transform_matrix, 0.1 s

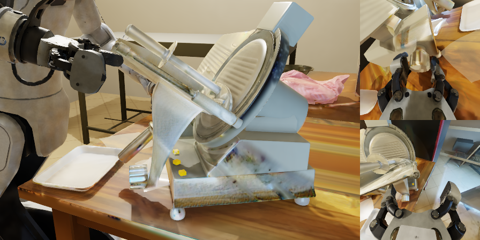R 457 -347 293, 92 27 -29, 27 -96 -1, 120. L 382 125 75, 51 -84 -19, -81 -40 -42, 52. Camera 707 -825 387, -28 90 -32, 96 29 -1
right matrix: 0.283 0.274 0.919 0.457 0.070 -0.962 0.265 -0.347 0.957 -0.010 -0.291 0.293; gripper: 0.120
left matrix: -0.272 -0.814 0.513 0.382 -0.370 -0.403 -0.837 0.125 0.888 -0.417 -0.192 0.075; gripper: 0.052

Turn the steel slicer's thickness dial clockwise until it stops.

left matrix: -0.486 -0.671 0.560 0.381 -0.480 -0.330 -0.813 0.124 0.730 -0.664 -0.162 0.075; gripper: 0.046
